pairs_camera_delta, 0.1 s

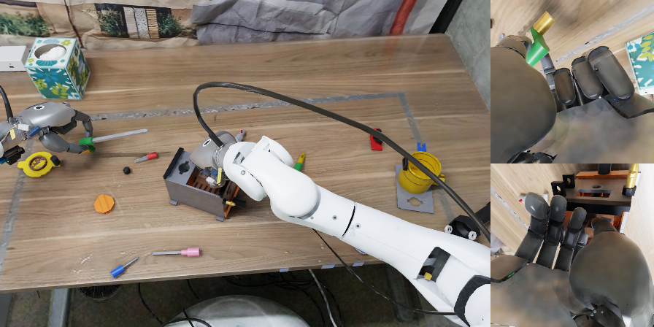R -78 35 910, -33 61 72, -40 -78 48, 11, tips -75 153 230, -75 174 228, -92 134 186, -105 129 162, -107 127 139. L -378 -50 978, 21 47 86, 7 -88 47, 16, tips -68 148 217, -68 175 218, -36 153 135, -15 154 131, 1 157 123. Camera 876, 0 -55 -84

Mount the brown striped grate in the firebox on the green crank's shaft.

R: position x=+0 y=+0 z=+0 rotation rx=+0.0 ry=-0.1 rz=+0.0 grip=-11 index index_x=+0 index_y=+0 index_z=+0 ring ring_x=+0 ring_y=+0 ring_z=+0 | L: position x=+1 y=+0 z=+7 rotation rx=+1.4 ry=-3.5 rz=+8.7 grip=-16 thumb thumb_x=+0 thumb_y=+0 thumb_z=+0 index index_x=+0 index_y=+0 index_z=+0 middle middle_x=+0 middle_y=+0 middle_z=+0 little little_x=+0 little_y=+0 little_z=+0
